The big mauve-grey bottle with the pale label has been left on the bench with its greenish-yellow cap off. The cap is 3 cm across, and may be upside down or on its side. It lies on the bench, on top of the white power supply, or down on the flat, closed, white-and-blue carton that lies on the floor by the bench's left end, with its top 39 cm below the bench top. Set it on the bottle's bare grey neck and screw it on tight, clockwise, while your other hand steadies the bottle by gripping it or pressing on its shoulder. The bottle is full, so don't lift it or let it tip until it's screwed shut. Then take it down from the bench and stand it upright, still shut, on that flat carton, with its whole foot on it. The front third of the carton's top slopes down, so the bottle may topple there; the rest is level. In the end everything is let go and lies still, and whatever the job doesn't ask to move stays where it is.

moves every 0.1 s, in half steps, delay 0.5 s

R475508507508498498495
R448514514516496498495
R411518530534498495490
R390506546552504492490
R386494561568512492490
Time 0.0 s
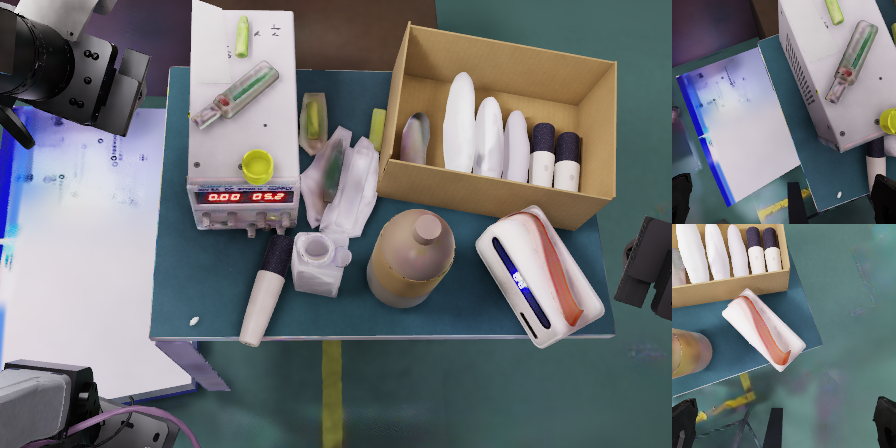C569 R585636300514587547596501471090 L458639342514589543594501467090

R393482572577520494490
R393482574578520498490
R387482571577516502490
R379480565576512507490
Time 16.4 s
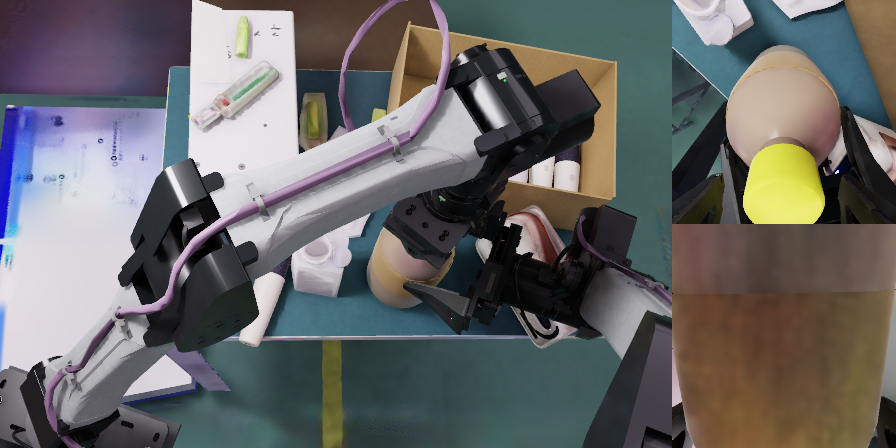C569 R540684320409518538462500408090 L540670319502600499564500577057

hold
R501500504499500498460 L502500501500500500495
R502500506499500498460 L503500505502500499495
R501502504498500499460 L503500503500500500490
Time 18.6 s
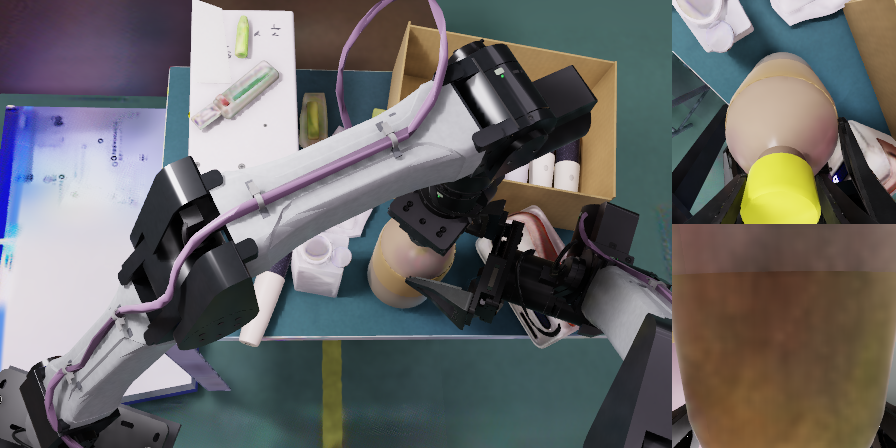C569 R541683321409518538462500408083 L540670320502600499564500577033

L495532497494590508500
L495532497494592508500
L495532497494594508500
L495530495494594508500
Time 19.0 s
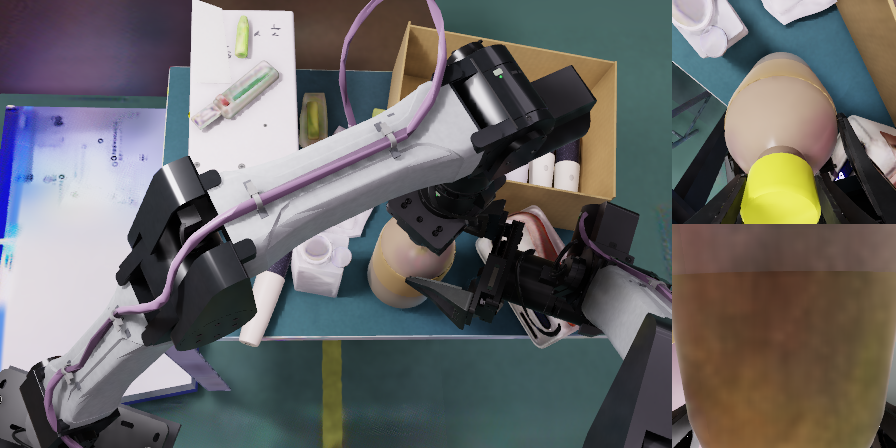C569 R541683321409518538462500408083 L540670320502600499572499569033

L495530495494594508500
L495530495494594510500
L495530495494594508500
L495528495494594508500
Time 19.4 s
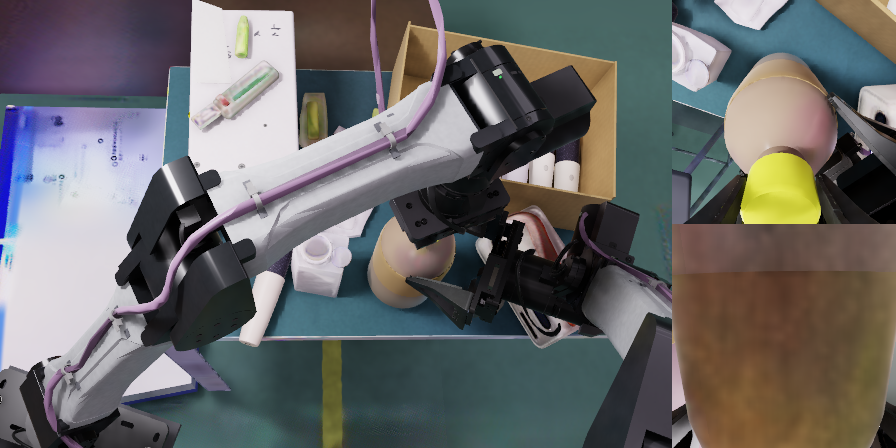C569 R541683321409518538462499408083 L540670320502600499594499535033

L495524495496594507500
L495522495496592507500
L495520495496592507500
L495520495496594507500
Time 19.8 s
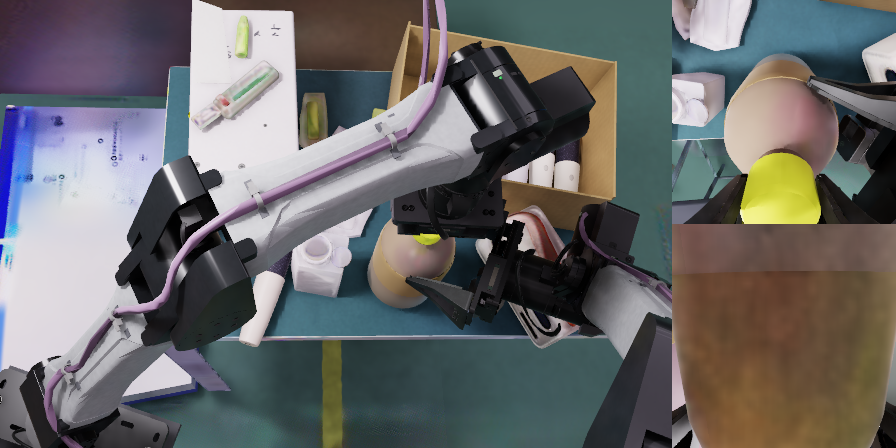C569 R541683321409518538462499408083 L540671320501600499600499491033

L495520495496594507500
L495518495496594507500
L495520495496594507500
L495520495496594507500
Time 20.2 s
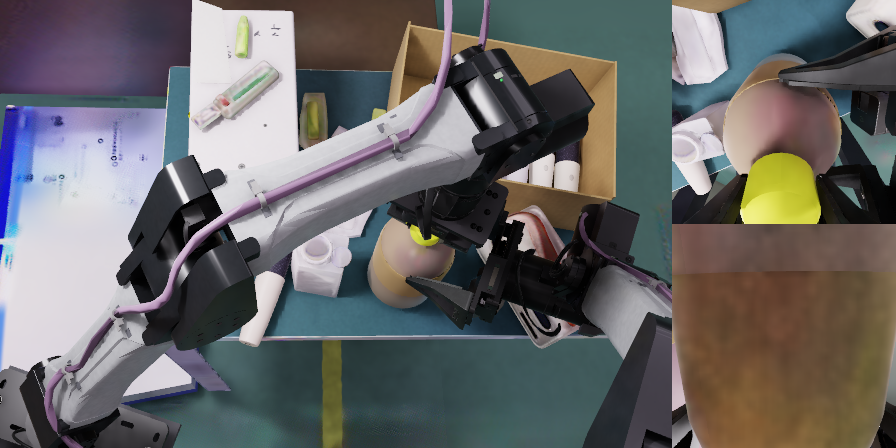C569 R541683321409518538462499408083 L540672320500600499586499450033

L495512497497580505500
L497508497499564502500
L497502497501550502500
L497500497501538502500
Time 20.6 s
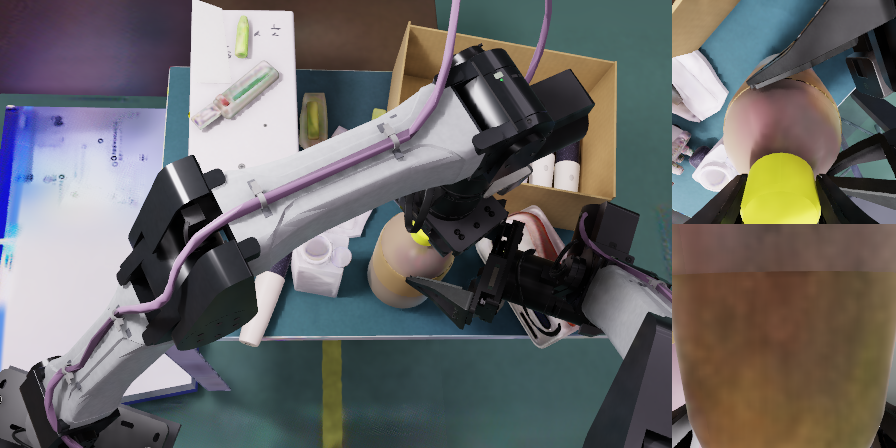C569 R541683321409518538462499408083 L540672320500600499557500418033

L498500499501572502500
L498500499501610502500
L498500499501644502500
L497500497501662502500
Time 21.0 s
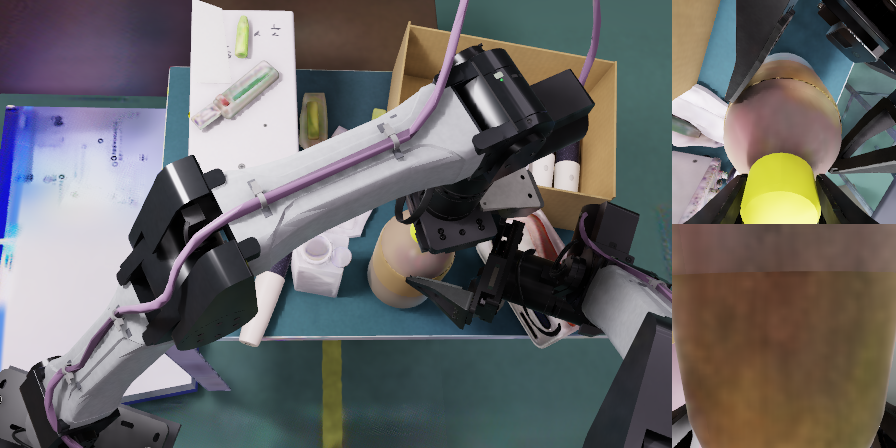C569 R541683321409518538462499408083 L540672320499600500525500403033

L497500497501676502500
L497500497502692501500
L497500497502658501500
L499500496502620501500
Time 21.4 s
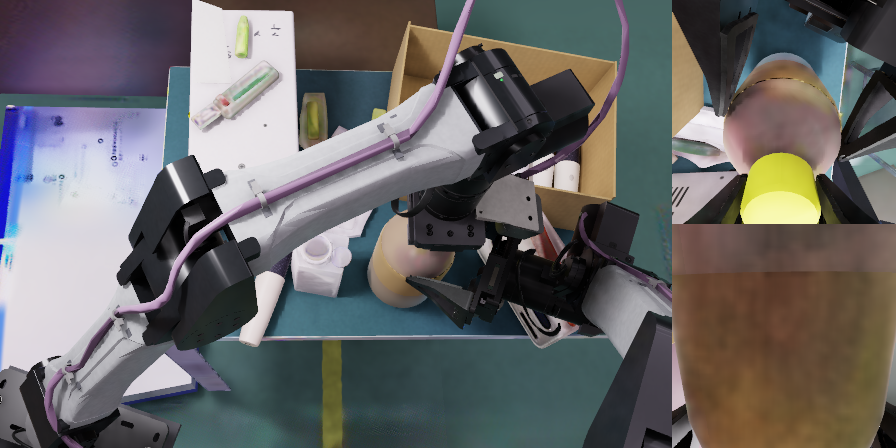C569 R541683321409518538462499408083 L540672320500600500492500400033

L498500494502584501500
L499500496502558501500
L499500496501542502500
L498500494501532502500
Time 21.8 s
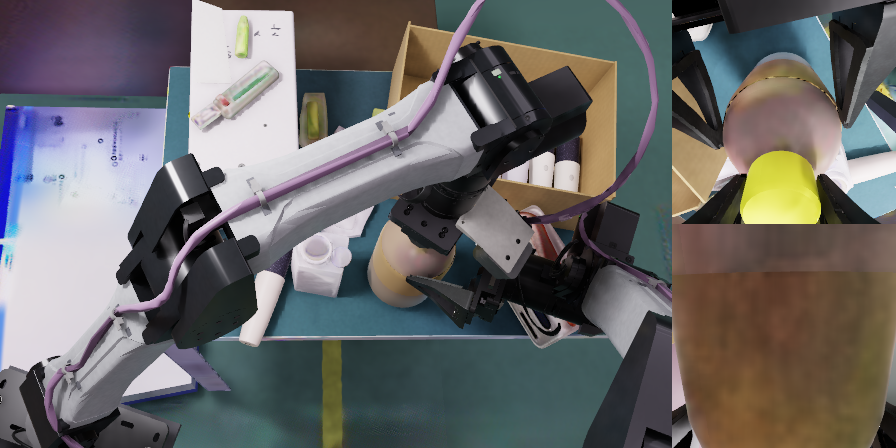C569 R541683321409517538461499408083 L540672321500600500437500422033

L500500494501526502500
L498500494501522502500
L498500494501518502500
L498500494500514500500
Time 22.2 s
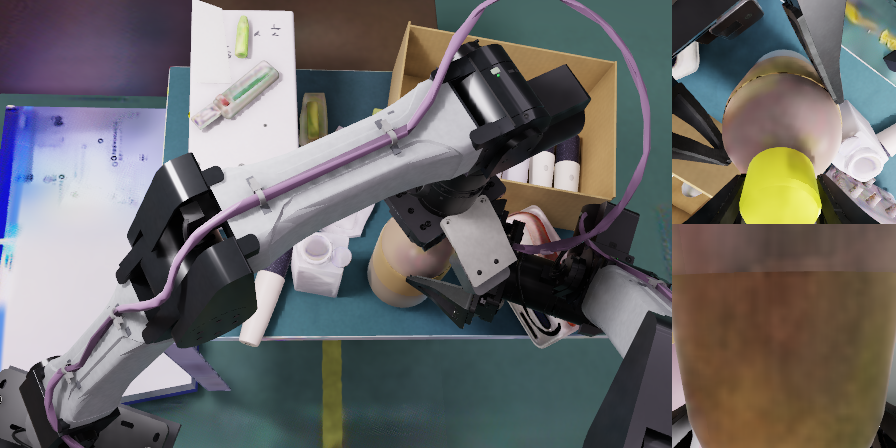C569 R541683321409517538462499408083 L539672321500600501416500446033

L498500494500508500500
L498500494
L500500494
L500500494
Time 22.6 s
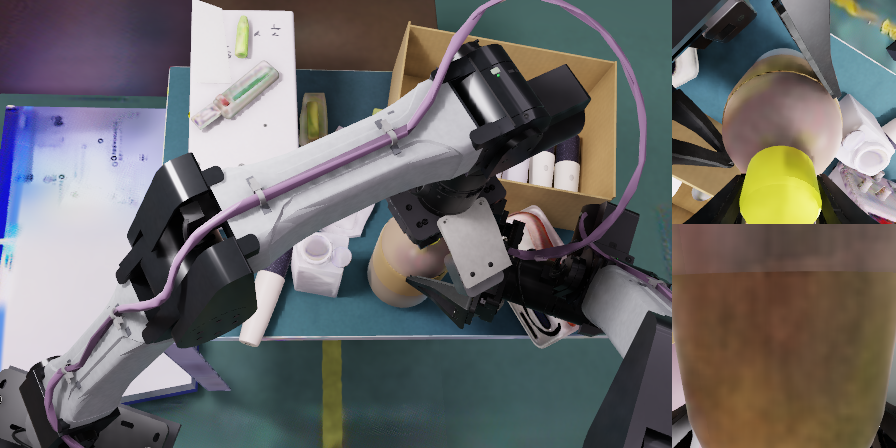C569 R541683321409517538462499408083 L539672321500600501412501452033

L498500494
L498500494
L498500494
L499500496
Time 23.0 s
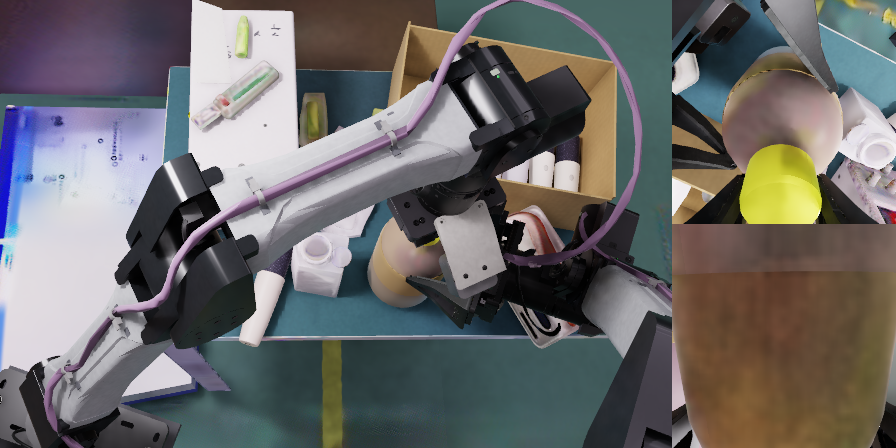C569 R541683321409518538462500408083 L539672322500600502409501458033

L499500496
R502500499500502500514 L499500496496496501490
R502500499500502500508 L499498496
R511484495497506497507 L499498496
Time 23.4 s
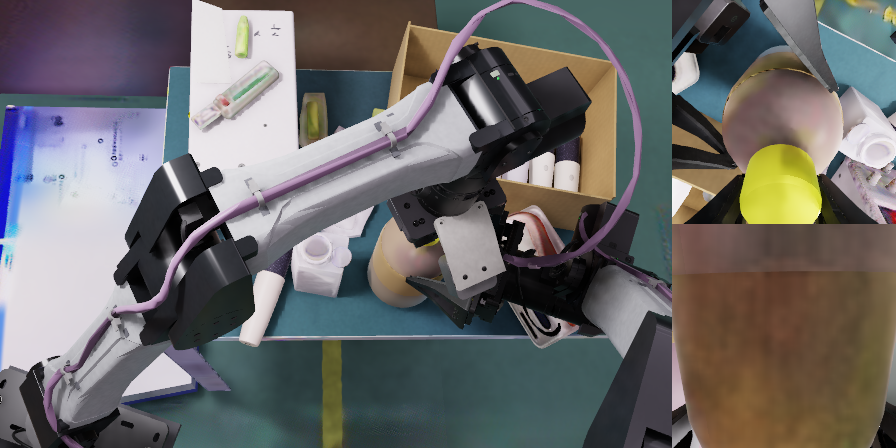C569 R541683321409518538462500408083 L539672322500600503409501459033

R520464489495512497500
R539442482493520496500
R552430476491528496500 L499498498
R556432471485530498500 L498488494499498498490
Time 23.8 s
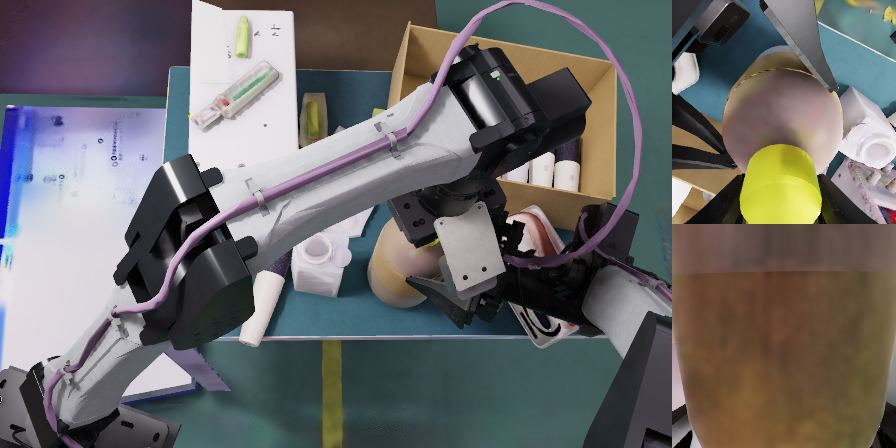C569 R541683321409518538462501408086 L539672321500600503409501459032

R557440464481528499500 L496478491
R550452464480526501500 L491452482502500491490
R547454467482522501500 L484426471505502486490
R530462473488516501500 L476410448508508481490
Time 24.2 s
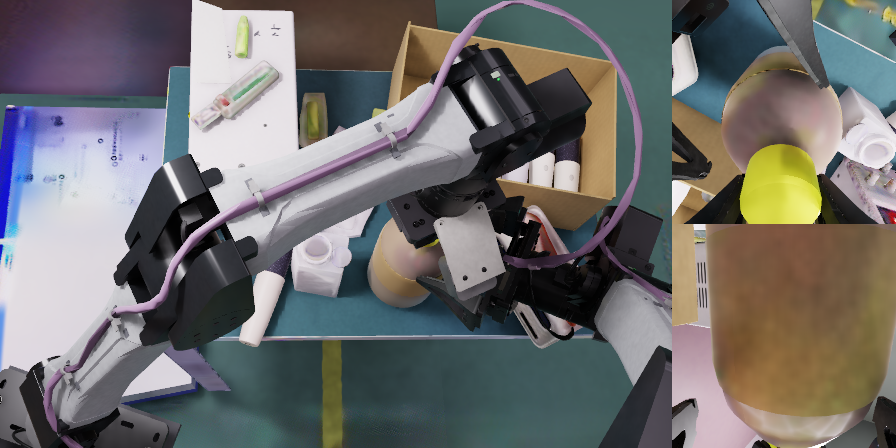C569 R545678321414522545455506411089 L539672321500600503409501458032

R520468480490510503500 L467396430509512479490
R505480486493504504500 L454394411509516479490
R500484492495500505500 L450400404508518477490
R498484494 L427422418507510480490
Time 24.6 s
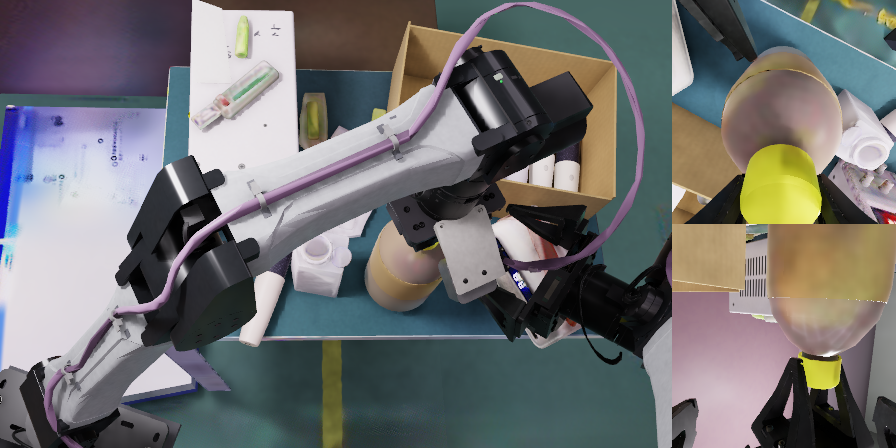C569 R556669317424529558441504420089 L539672320498600501409499458032

R499484496 L407436438508502483490
R499486498 L386446468508492483490
R499486498 L374452494511486480490
R500488500 L371460513511476480490
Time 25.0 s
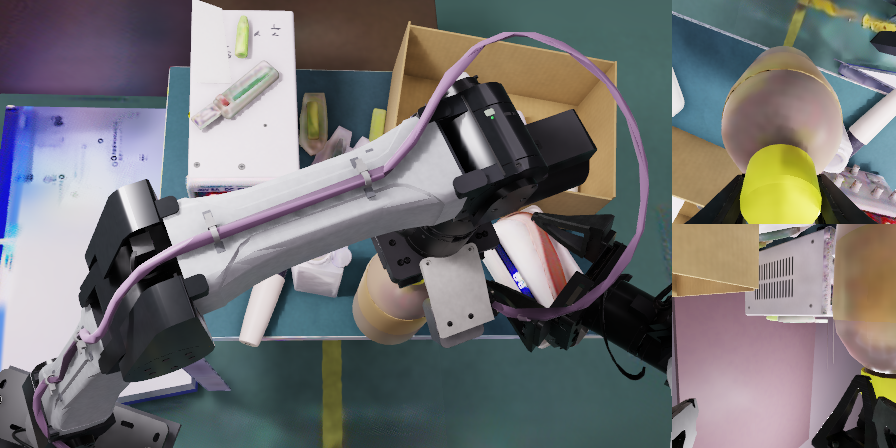C569 R560666314428533561436501423089 L533664306499600501406500466032

R498490501 L369468529512468482490
R498494501 L377478543512448484490
R498494501 L381488552511434489490
R498494501 L382496562511424493490
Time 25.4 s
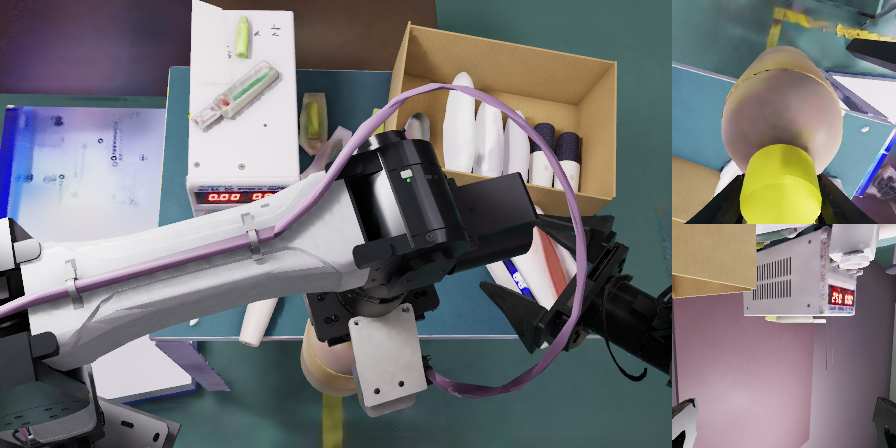C569 R560665314427533560436501423089 L516658293499600499405499470032

L381500567509422496490
L380502569510424497490
L377504568510424497490
L381506575510428499490
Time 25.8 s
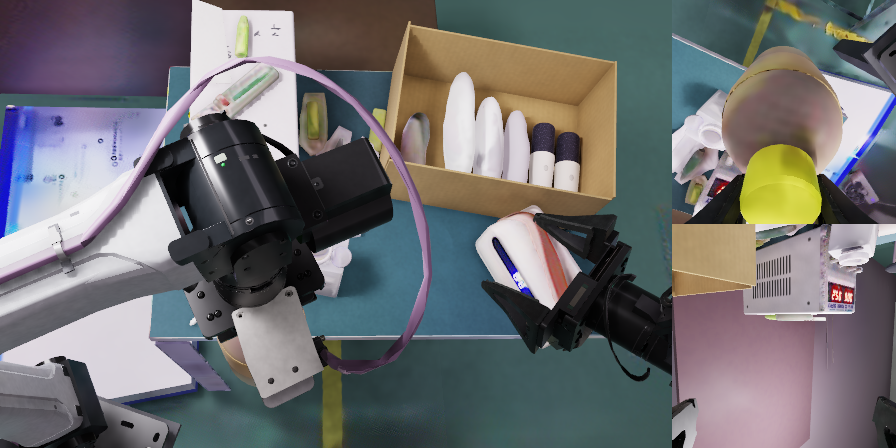C569 R560665314427533560436500423089 L494655296502600501412503452032

L384508585511432501490
L392512601513446501490
L395518619513454501490
L399520643517460502490
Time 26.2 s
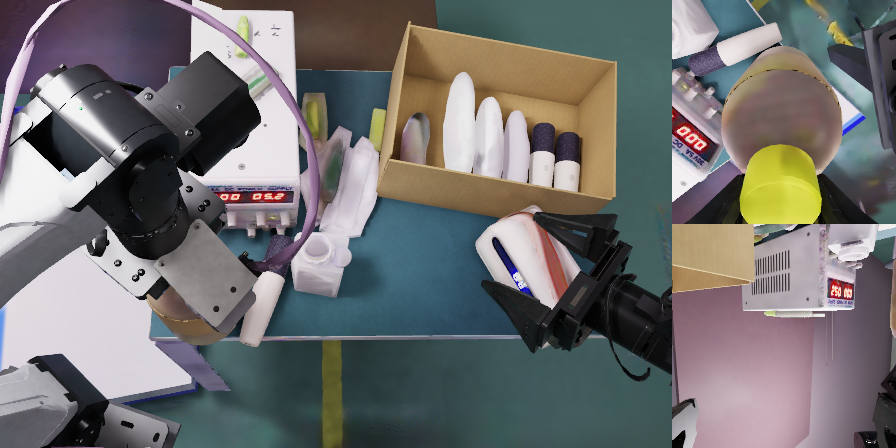C569 R560664314427531560436500423089 L474657307502600502443503418032

L400516661523460502490
L400512669526460505490
L396512668527458507490
L396518662525456508490
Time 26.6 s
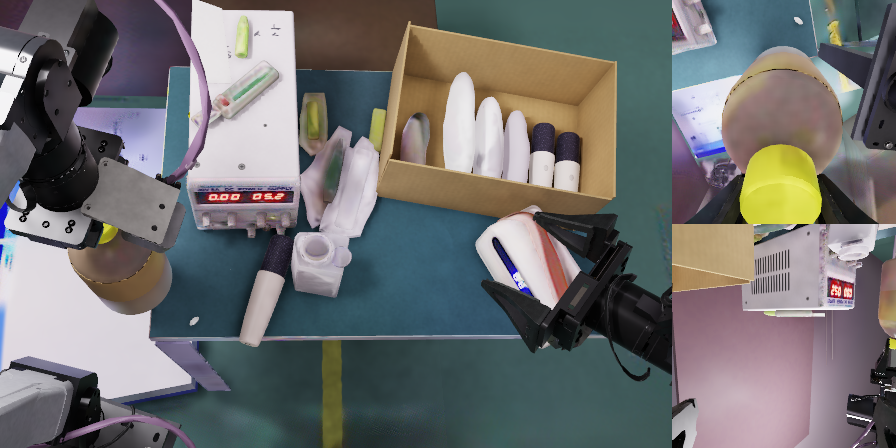C569 R560664314427531560436500423089 L455661316500600497481497402032

L396526654523454508490
L405546641525460510490
L415562632528468511490
L429586614528476511490
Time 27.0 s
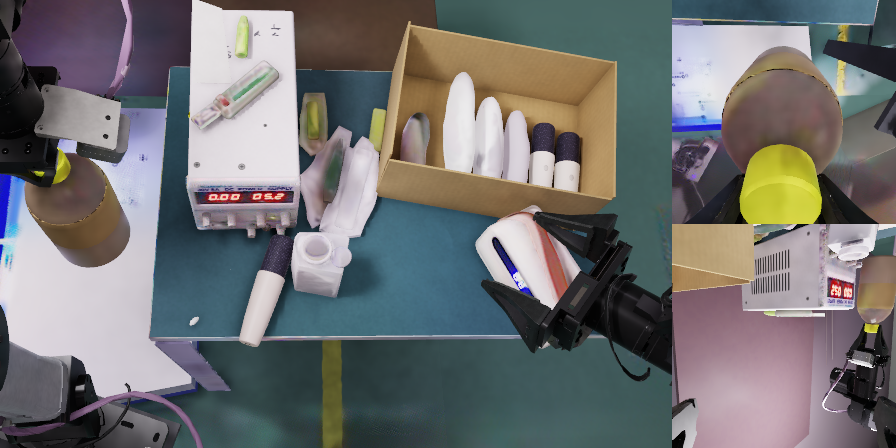C569 R560664314427531560436500423089 L440667335501600492505492400032

L439600605530480513490
L445616595530482513490
L447628589528482513490
L451636579528484511490
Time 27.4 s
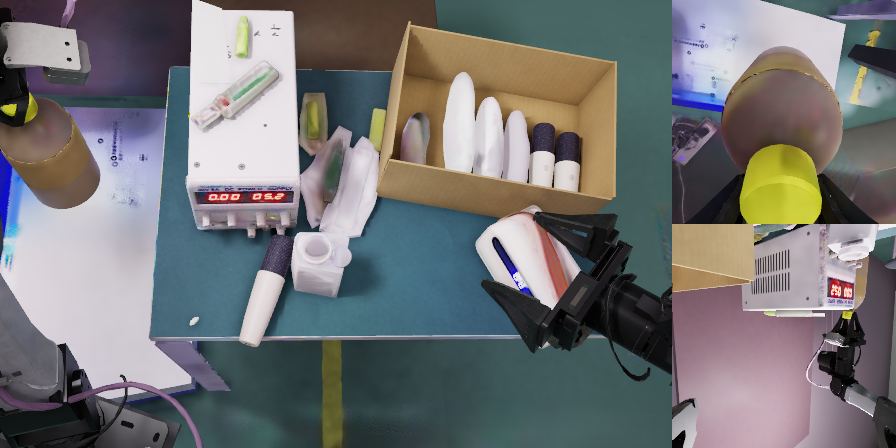C569 R560664314427531560436500423089 L427677355502600493526493404032

L450638577528486513490
L454636568528490513490
L457634565528492513490
L462628558528494511490
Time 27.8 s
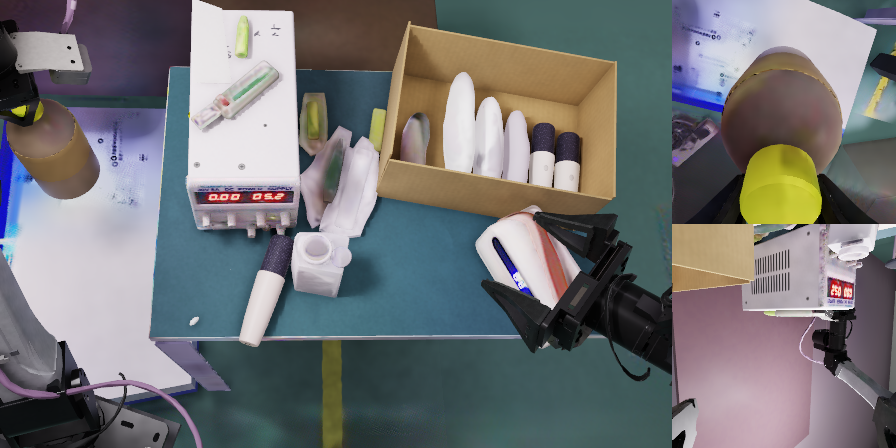C569 R560664314427531560436500423089 L422698364502600494534494406032

L462624551526494512490
L465606547523496510490
L464592545521496511490
L466568542521496511490
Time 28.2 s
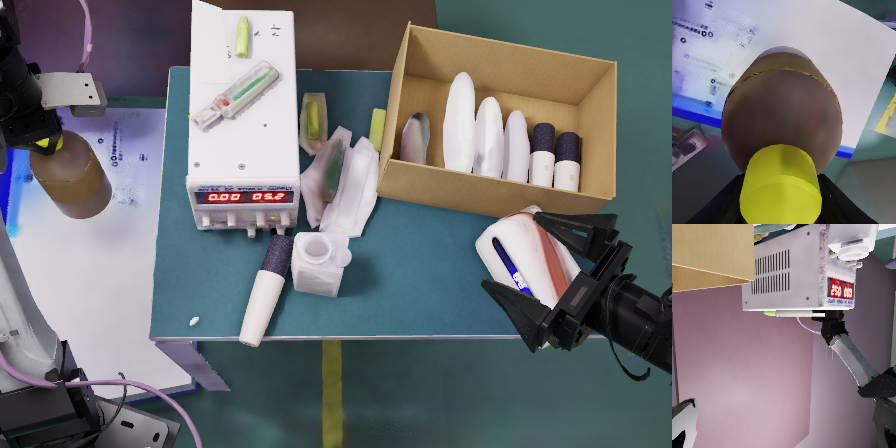C569 R560664314427531560436500423089 L421724367502600493538493408032

L466550544521496511490
L465526547521496511490
L463510549521496511490
L464496551519496509490
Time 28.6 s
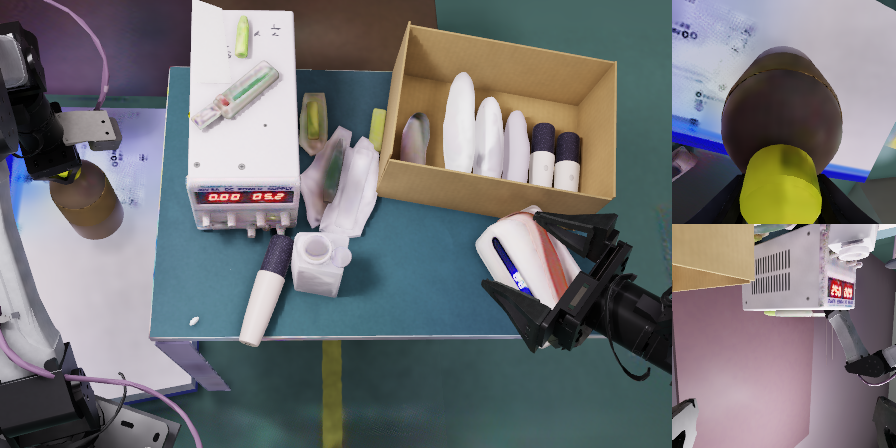C569 R560664314427531560436500423089 L421748367502600493539493408032

L464488551519496509490
L465484547519496509490
L467484540517496510490
L469486537517496508490
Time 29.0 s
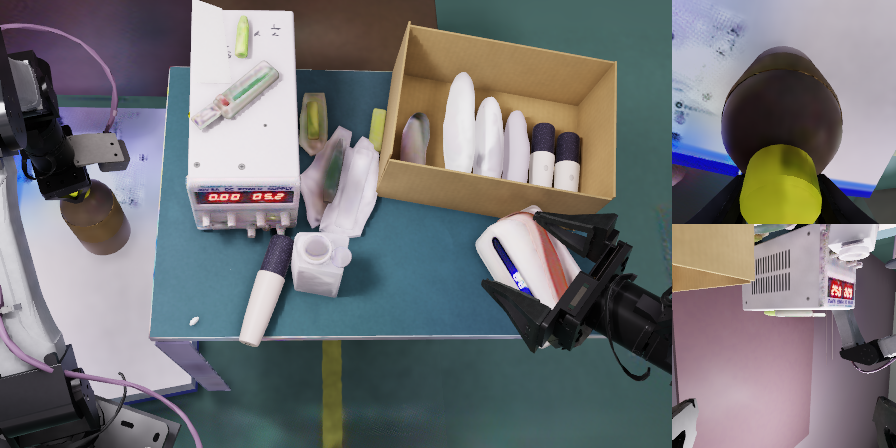C569 R560664314427531560436500423089 L421759365503600492539492408032

L468484535517496508490
L470486535515496509490
L477486531512498507490
L486486524510500506490
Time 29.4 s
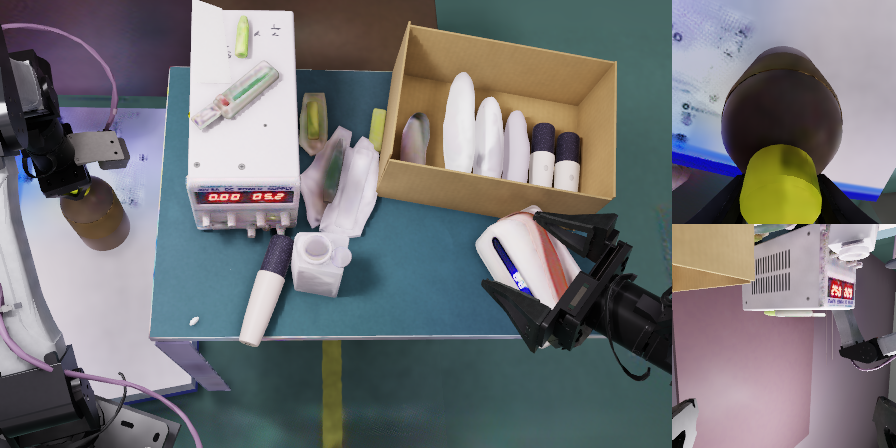C569 R560664314427531560436500423089 L421760367502600494539493408032

L493486520507500504490
L496486516
L497486513
L499486511
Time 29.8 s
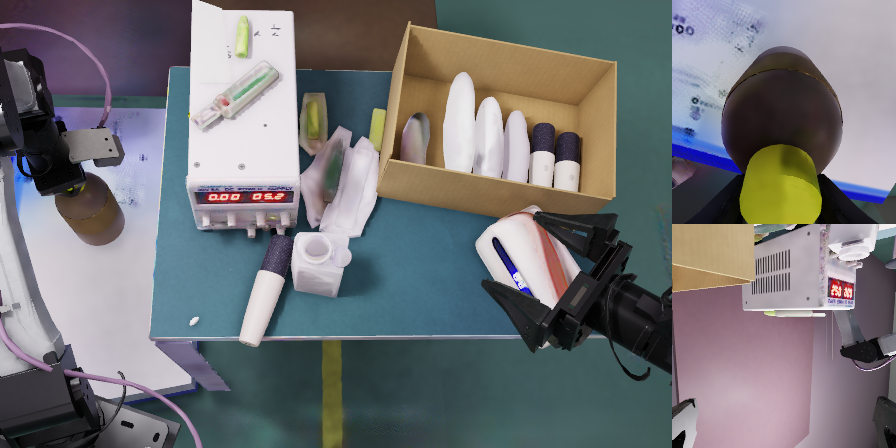C569 R560664314427531560436500423089 L418760368501600497541497409032

L499488511
L499488511
L500490508
L501494504
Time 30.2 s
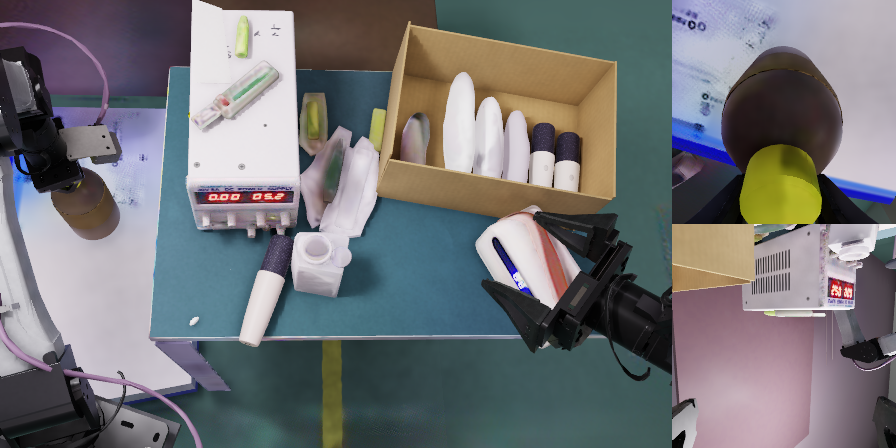C569 R560664314427531560436500423089 L417760370499600499541500409032

hold
hold
L501502496
L501502496
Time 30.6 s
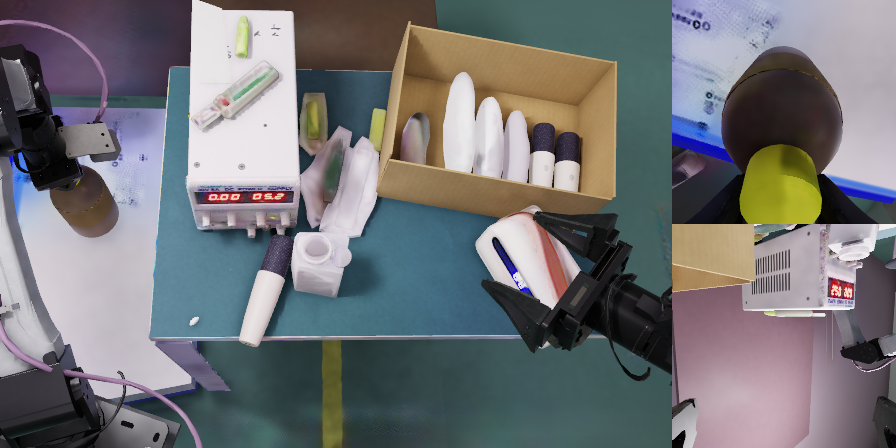C569 R560664314427531560436500423089 L416759370498600500541501409032

L501502496
L501502496
L501502496
L501502496
L501502498
L501502496
L501512496
L502524493
L502534493
L502544493
L502552493
L503562489
L505564486
L505560486
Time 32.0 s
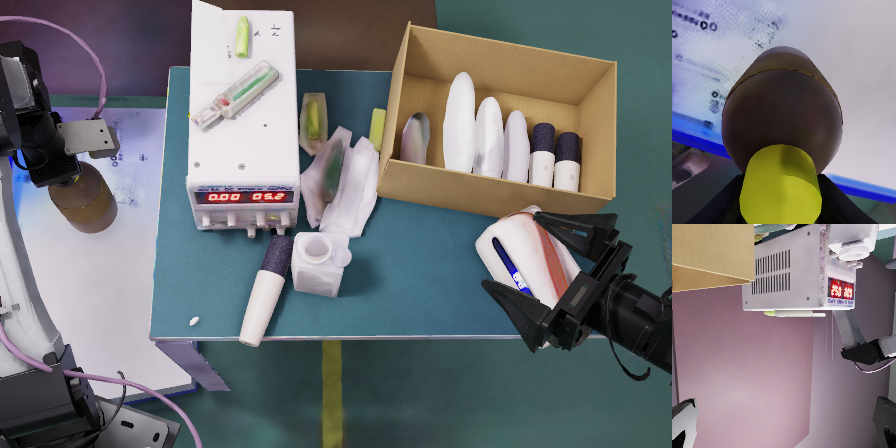C569 R560664314427531560436500423089 L416758371498600501541502409032

L503552489
L502548491
L502542493
L504538491
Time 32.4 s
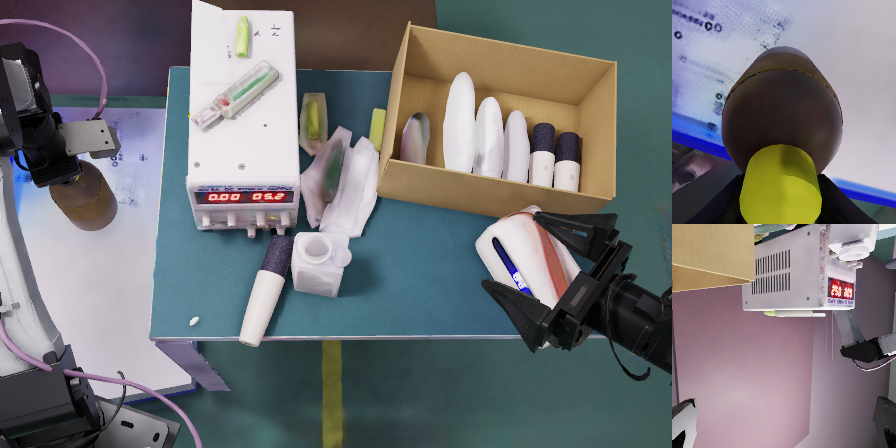C569 R560664314427531560436500423089 L416760372498600503541503409032

L503536489
L505536486
L504536484
L505536486
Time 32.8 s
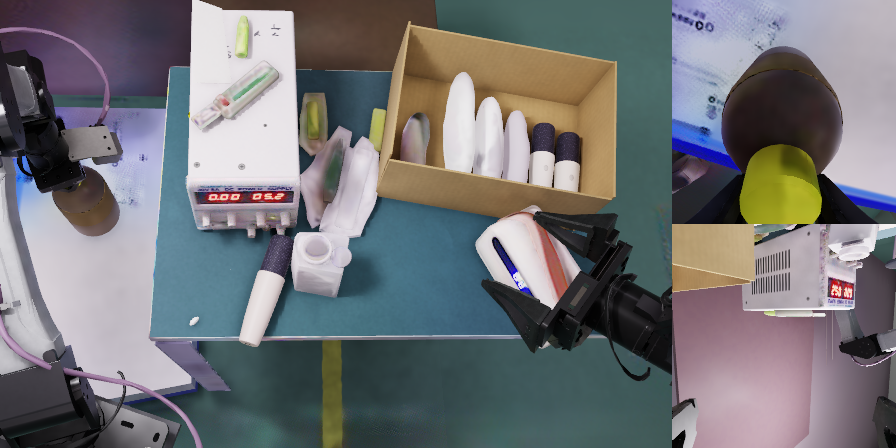C569 R560664314427531560436500423089 L416763372498600502541503409032

L505532486
L503520489
L501506496
hold
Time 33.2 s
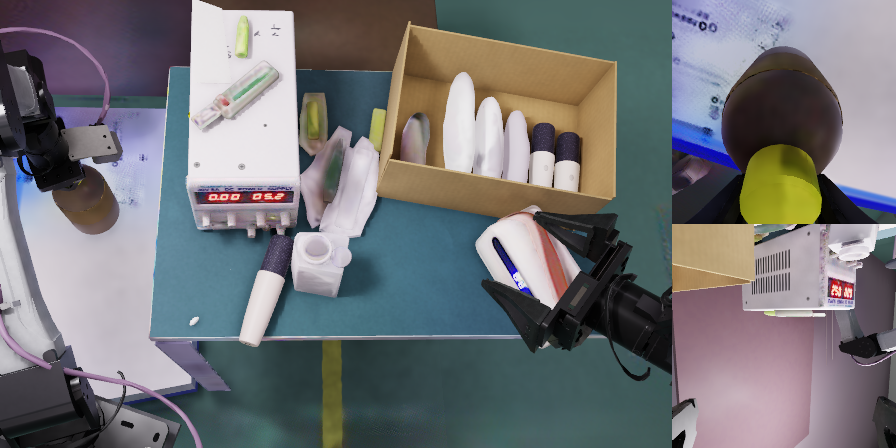C569 R560664314427531560436500423089 L416764372498600503541503409032

L499496504
L499496504
L499496504
L499496504
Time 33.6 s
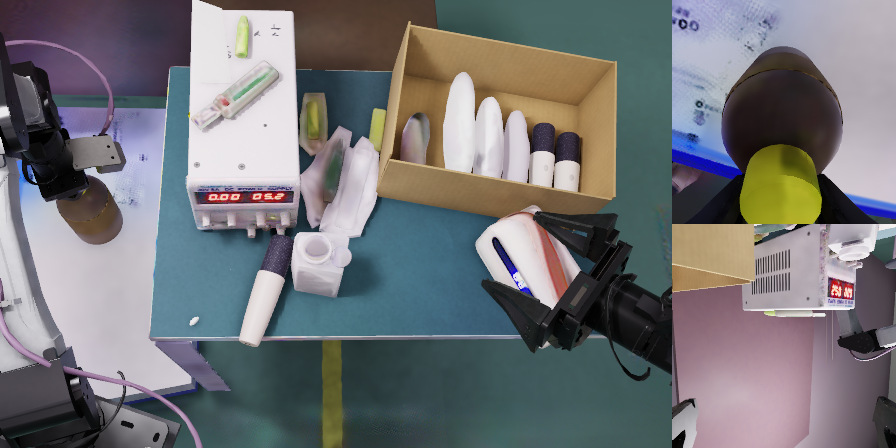C569 R560664314427531560436500423089 L417769370498600500541501409032

L499496504
L499496502
L499496504
L499496502
L499496502
L499496502500500500530
L499496502500500500530
L500498500500500500520
L503502489
L506506484
L504506484
L505480486
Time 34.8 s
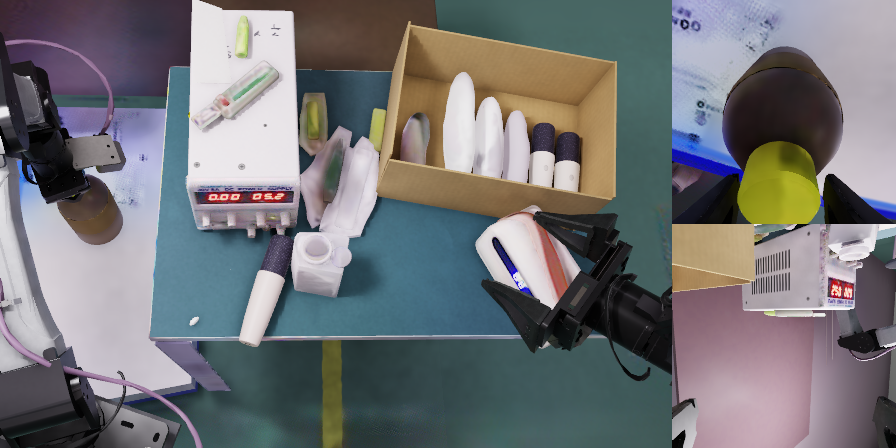C569 R560664314427531560436500423089 L416768371498600501541502409051

L503454489
L502412493
L500380500
L499410498
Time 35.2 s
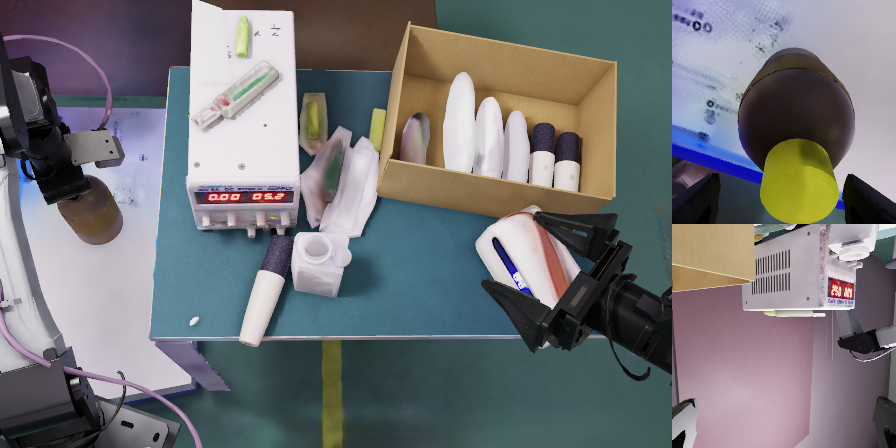C569 R560664314427531560436500423089 L416768372498600502541503409061

L503454489
L506502476489500497500
L510522468486500495500
L509520473489500497500
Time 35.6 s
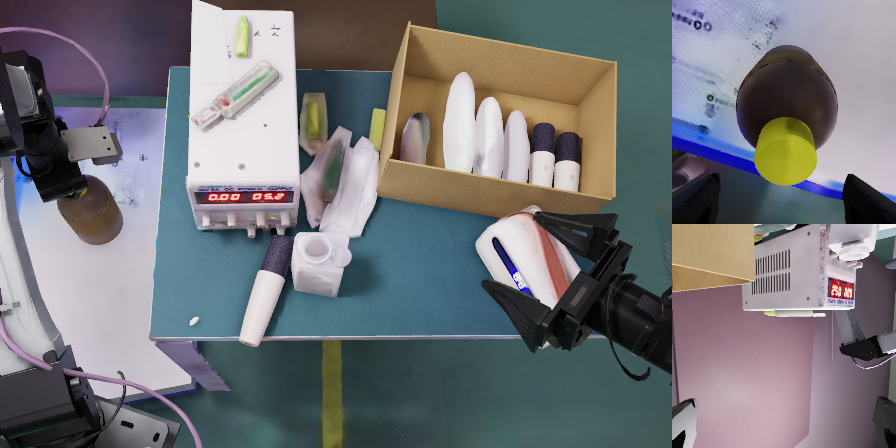C569 R560664314427531560436500423089 L416759371498600502541503409061

L508520477491502496500
L507520480491500498500
L506520482493500498500
L505518486
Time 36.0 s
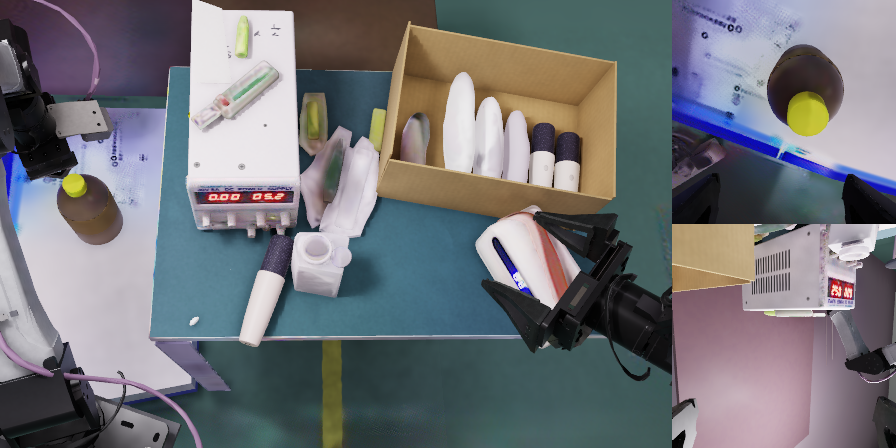C569 R560664314427531560436500423089 L415748374497600505541506409061

L502512491
L501504498
hold
hold
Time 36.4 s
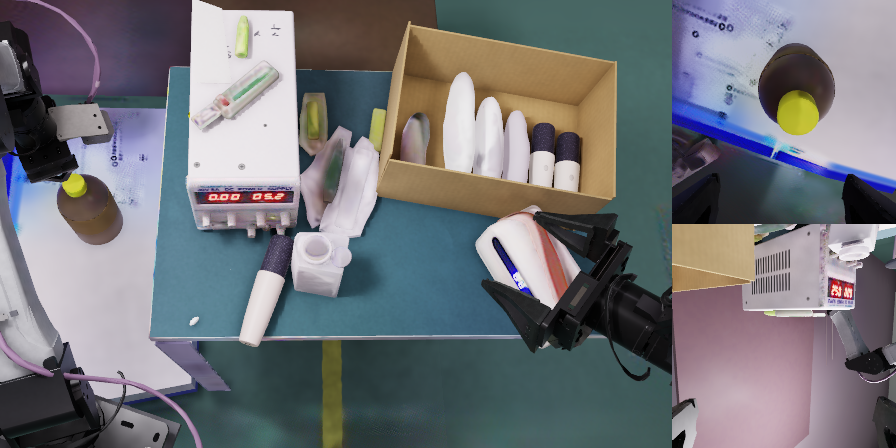C569 R560664314427531560436500423089 L416749372498600503541504409061

hold
hold
hold
hold
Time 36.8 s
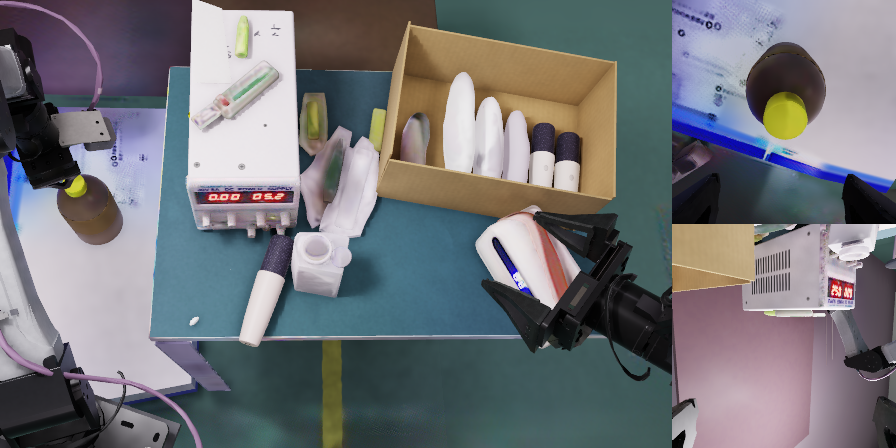C569 R560664314427531560436500423089 L416751371498600501541501409061

hold
hold
hold
hold
